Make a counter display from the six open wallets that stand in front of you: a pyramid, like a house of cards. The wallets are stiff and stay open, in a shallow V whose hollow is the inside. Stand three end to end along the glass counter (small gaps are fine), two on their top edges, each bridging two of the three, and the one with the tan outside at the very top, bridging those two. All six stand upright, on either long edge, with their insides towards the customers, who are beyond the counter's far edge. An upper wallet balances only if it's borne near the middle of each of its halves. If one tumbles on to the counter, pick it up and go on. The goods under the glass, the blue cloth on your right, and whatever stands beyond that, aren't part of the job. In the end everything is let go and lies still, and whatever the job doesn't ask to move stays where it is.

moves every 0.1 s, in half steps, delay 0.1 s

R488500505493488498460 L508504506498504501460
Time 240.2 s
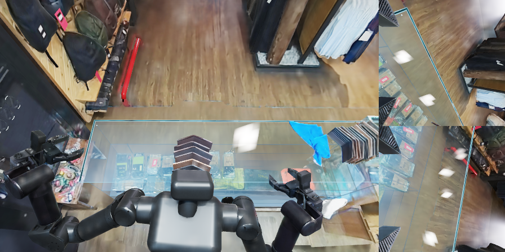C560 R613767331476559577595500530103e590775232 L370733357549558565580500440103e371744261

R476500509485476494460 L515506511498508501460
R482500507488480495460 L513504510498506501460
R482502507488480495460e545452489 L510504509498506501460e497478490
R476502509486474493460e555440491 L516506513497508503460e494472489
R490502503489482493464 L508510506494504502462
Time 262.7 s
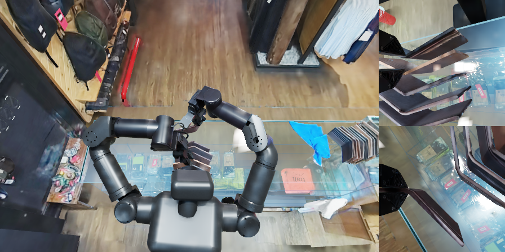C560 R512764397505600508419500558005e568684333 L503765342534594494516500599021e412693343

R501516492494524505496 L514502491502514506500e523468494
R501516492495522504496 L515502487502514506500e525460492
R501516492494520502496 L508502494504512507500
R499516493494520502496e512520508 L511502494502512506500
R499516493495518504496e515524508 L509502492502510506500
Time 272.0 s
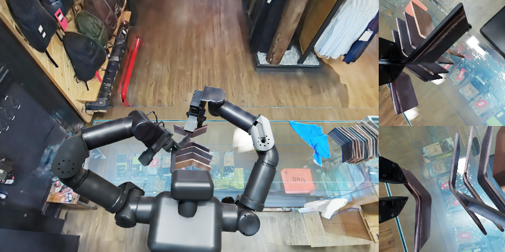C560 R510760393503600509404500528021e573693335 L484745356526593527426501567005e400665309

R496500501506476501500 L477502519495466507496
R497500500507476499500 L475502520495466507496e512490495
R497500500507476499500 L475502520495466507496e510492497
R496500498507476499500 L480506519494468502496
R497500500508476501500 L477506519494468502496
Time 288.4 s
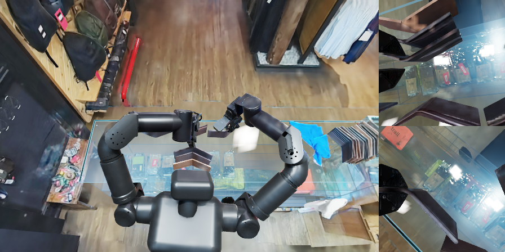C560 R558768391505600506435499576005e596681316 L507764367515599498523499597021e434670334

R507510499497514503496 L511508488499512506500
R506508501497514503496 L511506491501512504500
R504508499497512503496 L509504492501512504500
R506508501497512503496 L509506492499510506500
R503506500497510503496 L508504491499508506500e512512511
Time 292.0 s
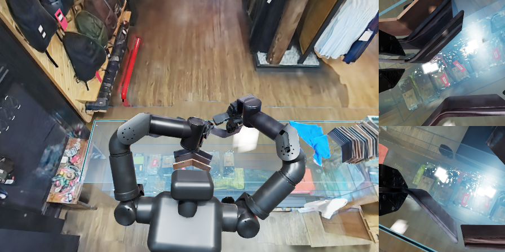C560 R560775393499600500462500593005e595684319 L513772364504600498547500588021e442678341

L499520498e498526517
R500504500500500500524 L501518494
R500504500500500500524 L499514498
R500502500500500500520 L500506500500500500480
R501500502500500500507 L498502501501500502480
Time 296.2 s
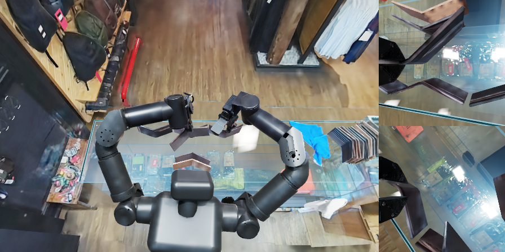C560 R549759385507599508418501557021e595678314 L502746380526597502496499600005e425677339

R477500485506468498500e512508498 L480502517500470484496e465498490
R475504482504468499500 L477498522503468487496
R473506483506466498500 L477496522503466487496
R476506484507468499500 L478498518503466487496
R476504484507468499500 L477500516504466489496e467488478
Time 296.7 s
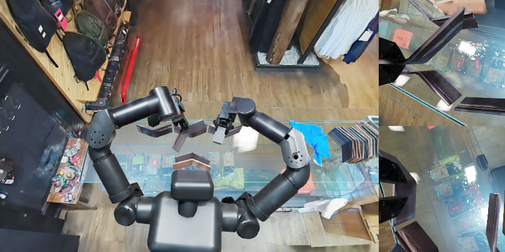C560 R543759382505598517405500530021e596678314 L498746384536592513467500595005e417678337

R476502484507468499500 L477500516504466492496e474480472
R474500485507468499500 L473498517505466496496
R476502484510468500500 L476498515503466497496
R476502484511468501500 L476500512502466499496
R475502482510468502500 L478498511500466500496
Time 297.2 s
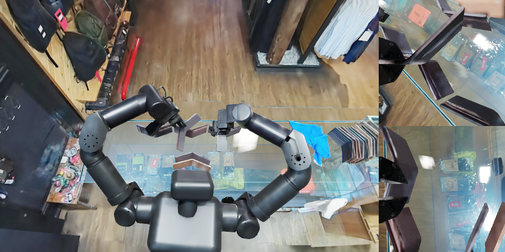C560 R538760379501597525400500504021e597678313 L494746387536590525442501582005e412675332

R476502484510468502500 L476498509498464501496
R476502484510468502500 L478500508498464504496
R475504482510468502500 L478502505499466506496
R473504483508468504500 L480500504497466505496
R475504482508470504500 L480500504494466505496
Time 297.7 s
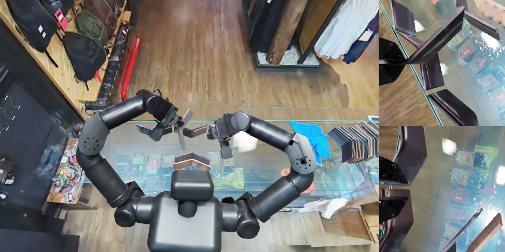C560 R532760375492594533403500475021e600680311 L489746389525591533419501559005e412670327

R476504484508470504500 L479500507492466506496
R475506479505468503500 L479500507492464506496
R475504482504468505500 L481498505494464505496
R475504482504468505500e512524505 L481498505494466505496
R475504482504468505500e509524508 L480500504491466505496
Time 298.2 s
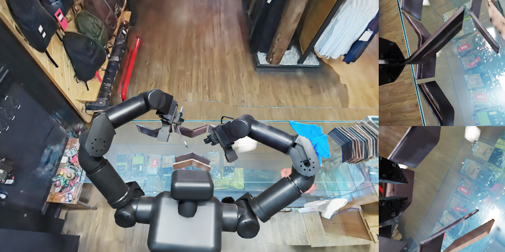C560 R526760372479591536414501449021e603682311 L485746390512594532404502529005e417665325

R473506480501466504500 L480500504491464505496
R475504482501466502500 L481500505493466504496e507500502
R476504484501468502500 L483500504491466502496e504502505
R475504482498468501500 L486504502490466500496
R473504480497468500500 L483504504490466500496
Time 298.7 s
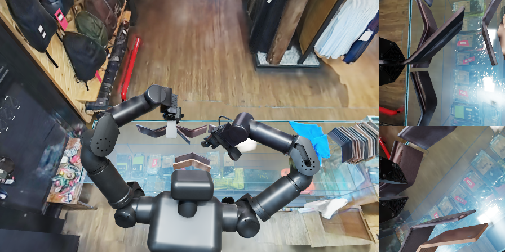C560 R519761367467590528436501423021e603686314 L480745391500597525400501494005e420664324

R473502483497468497500 L483502504492466499496
R475504482496468495500 L484500506492466499496
R473504483496468495500 L484500503492466499496
R474504485495468494500 L485502504492466499496
R475504482494468492500 L484502503490466498496e495510509
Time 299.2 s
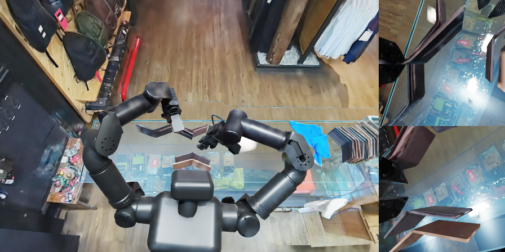C560 R513762363464592516461501408021e598687319 L476745392495599516407501463005e422663324

R475504482495468491500 L485502504490466498496e491512510
R475506482497468490500 L488506502489466493496
R475506482497470490500e461474512 L490508500491468495496
R483506486496482493500e473472502 L490506500495480497496
R492504491500484490500 L493506501496482498496
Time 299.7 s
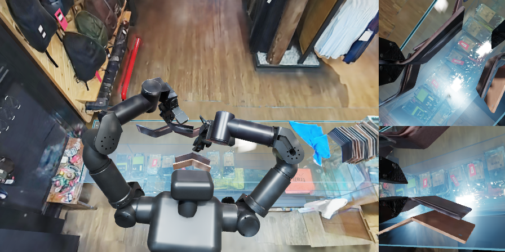C560 R508762360469595505483500401021e590685324 L474745393495600508420501440005e421664325

R490506491500480490500 L493506501495478497496
R485506489500480490500 L492506499495480497496
R485506489500482490500e468478503 L492504499496480498496
R487506490500482490500e469476500 L493504498496480498496
R492506494500484490500 L495504497497482500496
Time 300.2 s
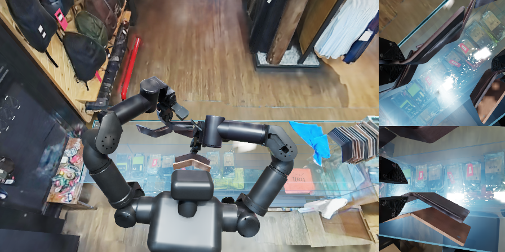C560 R504763358477597500501500400021e583681325 L472746394498600503434501425005e421664325

R494506492501486492500 L496504498499486498496
R494506492501488492500 L496504498499488498496e491504502
R494506492499488493500 L496506498497486500496e493506504
R492506494499488493500 L499506496497488500496
R493506495501490494500 L499508496497490500496
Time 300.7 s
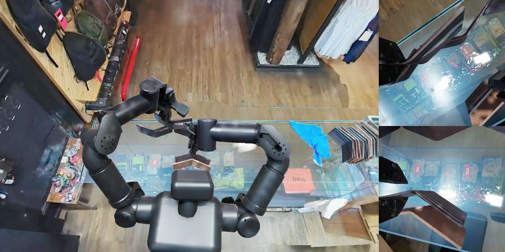C560 R502764357484599498512500401021e577678326 L470747394498600502445501417005e421664325

R495504497501492494500 L499506496500492500496
R496504495499492496500 L497504497500492500496
R497504497499494496500 L497502497498494501496
R499504498500494497500 L499504498498494501496
R497504497500494497500 L499504498500494500496
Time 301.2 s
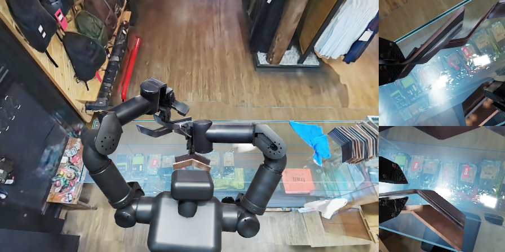C560 R501765356487599498518500402021e574677326 L470747394498600502450501413005e421664325

R497506497499494496500 L499504498500494500496
R497506497501494494500 L499504496500494503496
R497504497502494496500 L499504498500494503496
R497502497500494497500 L500504497e495504504
R499504496500494497500 L499504498500496500496e493506504
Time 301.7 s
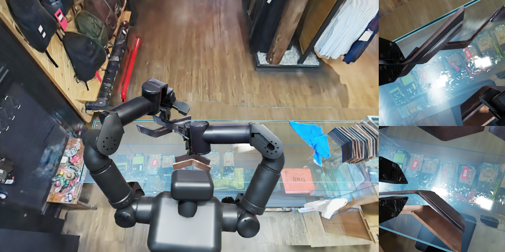C560 R500765356490599498524501403021e571676327 L469748394497600503455501411005e422663325

R499506498500494497500 L501506494499494498496
R497506497499494496500 L499506496498494501496
R499506496499494496500 L499504496498494501496
R497504497500494497500 L500504497498494501496
hold
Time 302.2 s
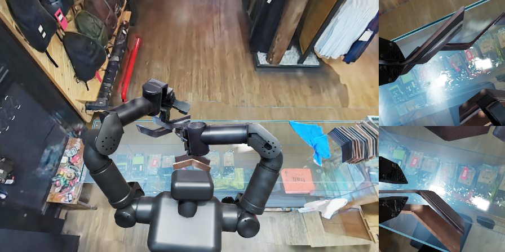C560 R499766356493600498528500404021e569676327 L469748394497600502461500408005e422663325

hold
hold
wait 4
R503510500 L498510501
R504520499 L497518503502502499496
R504524499 L497516500
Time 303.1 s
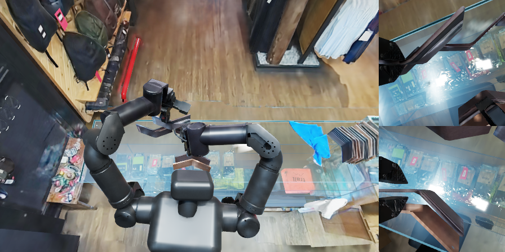C560 R499768355493600498529500404021e569676327 L469750395497600503461501408005e423664325

R503522497 L497510497
R503520500 L500506497
R503520500 L500504497
R500520500 L500502497500500500524
R500520500 L499502498500500500524
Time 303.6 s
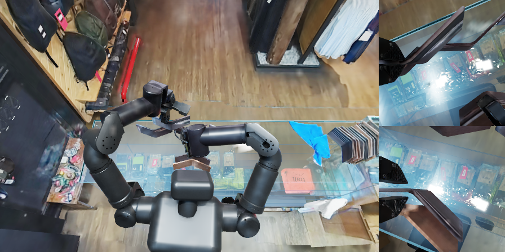C560 R500773355493600498529500404021e569679329 L469751394497600503461501408007e422664325

R502516499 L500502497500500500520
R502514499 L500500497500500500508
R502508499499500498480
R502504499499500498480 Le493506504
R500502500500502500487 Le493506504
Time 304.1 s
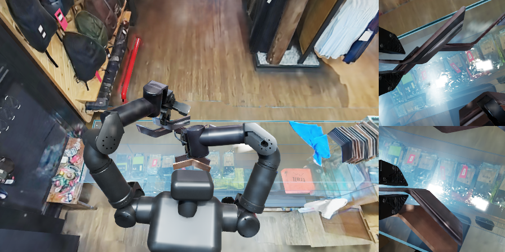C560 R500775355494600498530500405005e569680330 L469751395497600503461502408027e422664325

Re502510506 L502502496
L499502496
hold
hold
hold
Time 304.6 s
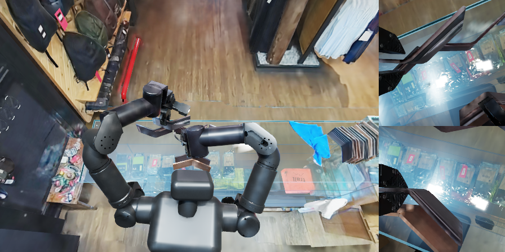C560 R500775355494600498529500404005e569680330 L469751394497600503461501408027e421664325

R500484503 L500492500
R498466501 L500482500
R503434503 L501464502
R508412504 L503448503
R511396507 L504440505
R512392505 L504438505
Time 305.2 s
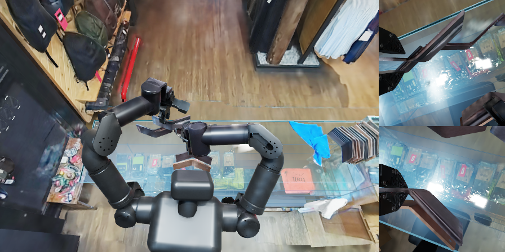C560 R502760354494600496529498404005e571674325 L468743394497600502461500408027e421663324

R509410505 L501448504
R508432504e506464461 L501460504
R504464502e501476476 L503478503
R504484505 L503490503e495504504
L501496502e495506504
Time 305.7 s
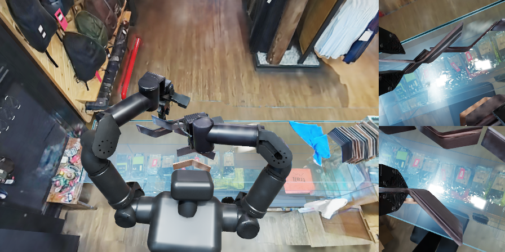C560 R503747355494600498529500404005e573667318 L468735394497600503461501408027e421662322

hold
hold
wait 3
R506500508499510508496 L505506491499516498493
R514500514496520517496 L512510483496530495493
R521500519496524517496 L513514479497534497494
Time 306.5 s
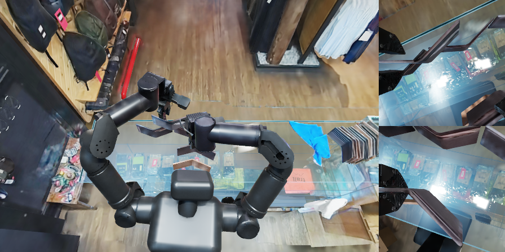C560 R505746356488599497522500402005e576668317 L470736392499600502451501413023e419663323

R518502519497522515496 L513514481499534498500
R517502520499522514496 L515514480500534500500
R517500520499522511496 L512514480501534502500
R515500521500522510496 L513512479504534505500
R515500521500522510496 L515512480504534505500
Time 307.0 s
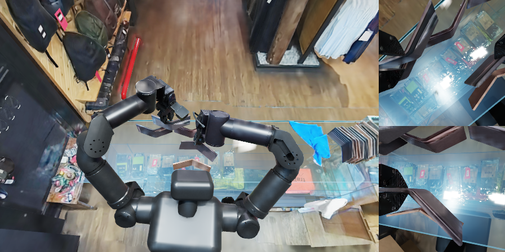C560 R509746360477597499504500400005e584672317 L473739388498600503429501430021e415665323

R517500520500524510496 L516512479505536503500e487510506
R517500520500524510496 L515512480505534503500e485512504
R517500520502526512496 L518512478505534503500
R518500522502528512496e523502486 L516512479507534502500
R518500522502530512496e519498482 L516512479507536502500
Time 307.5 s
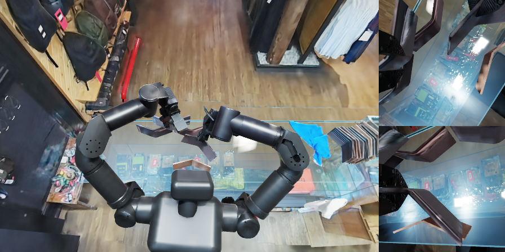C560 R513747365467594506479499402005e590675316 L477742382496599510409501458021e413667324

R520500525505530509496 L515512480507536502500
R521498522504532507496 L516512479507534502500
R519498520504534507496 L515512480507534502500
R521498522505534506496 L516512479507534502500
R521500522504534505496 L516514479506534501500
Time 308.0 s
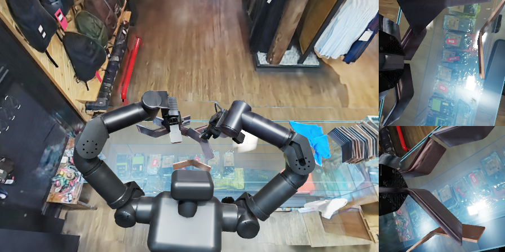C560 R517747370464591518454500411005e594675313 L480744378498598517401501486021e411668324

R519500520503534503496 L516512479506534501500e486516509
R519500520501534502496 L516512482507534499500e485518510
R521498519502534499496 L519514479506534498500
R521498519502536499496 L518514478506534498500
R518500519500534497496 L516512479506534498500
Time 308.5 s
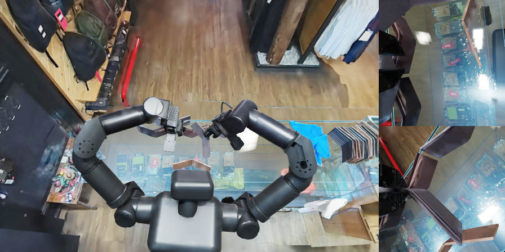C560 R521746375470590531426499432005e594672309 L485748373505597524402501520021e408671326

R520502517499534496496 L516512479506534498500
R518500516498534494496 L517512480506534498500
R518500516496536495496 L519512479506534498500
R517500517496536495496 L519512479507534496500
R520500517495534494496 L518514478506534495500
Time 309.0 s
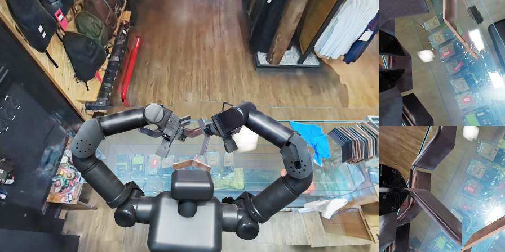C560 R525746379483592536409499459005e590667307 L489751369516595528413500549021e406674327

R520500517493534495496 L515514477506534495500
R518500519493534495496 L516512479506534495500
R518500516493534495496 L518512478505534493500
R518500516493534495496 L518512478505534493500
R518500516493534498496 L518514478505534493500
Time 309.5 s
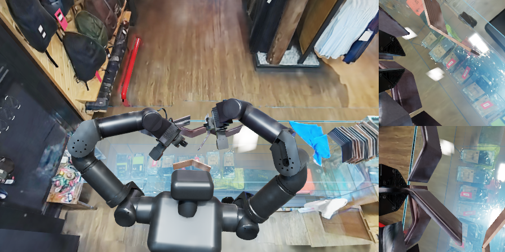C560 R528746382496595532401499489005e582663307 L494753364529592527432500573021e403679329

R517500517493534498496 L518514478503534495500e490534519
R517500517492534496496 L516514476502534496500
R514500514490534498496 L519514476501534494500
R514502514492534499496e494510518 L518514478500534497500
R516504513492532499496e500514518 L518514478499534498500
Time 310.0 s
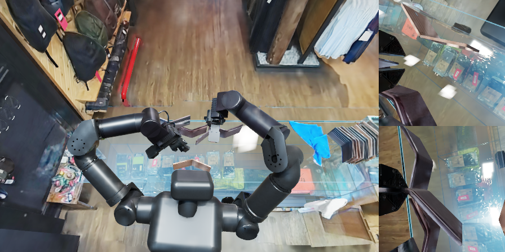C560 R532745386506597525402500521005e577661309 L498756359540590519457500590021e402686333

R508506509490532503496 L519512476497534500500
R507504512491534502496 L519512479498532501500
R509504511491534502496 L519514479498532504500
R509504508491534502496e503514516 L521514478498534507500
R509506508493534504496e506516516 L522512479498534510500
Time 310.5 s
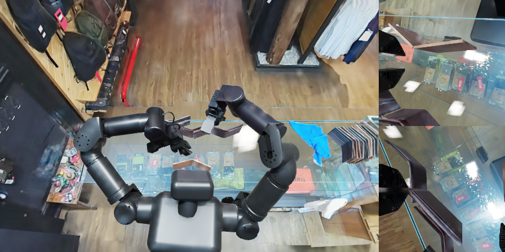C560 R535745389509598515414500551005e575663312 L502760354541591506486500599021e406690338

R501506507492530506496 L522512479498530510500
R501504504494518502496 L514508486498518507500e526486507
R504504505496518501496 L511508485499518508500e526476500
R503506503496522501496 L509508490503520510500
R504506505496520501496e508510509 L511508485502520509500
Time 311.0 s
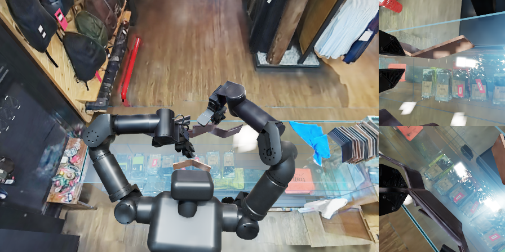C560 R535746391508599509426499567005e575665315 L505762351535594498505500600021e414689342

R503506503497518503496e510512509 L510508487500518510500
R500506503498518504496 L510508487502518512500e533470496
R498504501497518503496 L511508488502518509500e531462490
R498504501497514500496 L503504495505514509500
R501506502497512500496 L503504495503512510500
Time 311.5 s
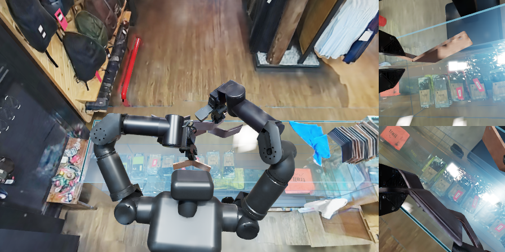C560 R536746392507600506439499579005e576666316 L508763348528596494520500598021e421684342

R501506502498512501496e506510508 L505504493502512509500
R503506500498512501496e509510508 L506506495502510506500e524476491
R497506497498510501496 L506504495502508506500e521472488
R497506497497508500496 L500504497504508507500
R497504500497508500496 L503502497502508506500
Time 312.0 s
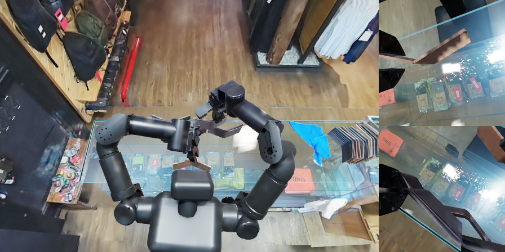C560 R537747393506600505448499585005e576667317 L509765346521597493529500596021e426680341

R498504501500506500496 L503502497501506504500
R500504500500504500496 L503502497503506503500
R499504498499506498496e508510506 L503502497504504505500e515482490
R500504500499506498496e506510508 L503502495502506506500e518480490
R495506497498504501496 L502502499502506506500
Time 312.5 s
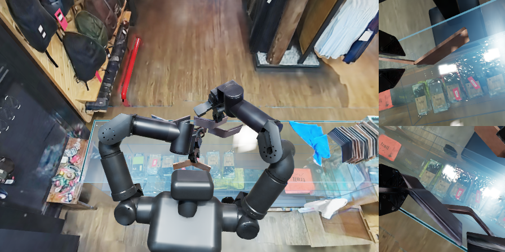C560 R538747394507600504454499589005e576668317 L510765345517598493534500594021e429678341

R497504497498506501496 L503502500503504503500
R497504500 L504502499503504503500
R498504501500504500496 L504502499503506503500
R498504501500506500496 L503502497501506504500
R500504500499506498496 L502502496501504504500
